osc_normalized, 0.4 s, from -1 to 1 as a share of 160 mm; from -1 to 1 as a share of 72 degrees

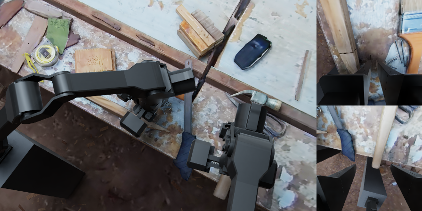R 278 -215 132, 0 1 -100, 32 -95 -1, 68. L 322 25 22, -1 1 -100, 100 -4 -1, 11. Camera 105 -142 1040, 22 15 -96, 56 -83 0

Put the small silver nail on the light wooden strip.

[0.000, 0.000, 0.000, 0.000, 0.000, 0.000, -0.59, -0.019, 0.024, -0.004, 0.002, 0.003, -0.012, 0.74]
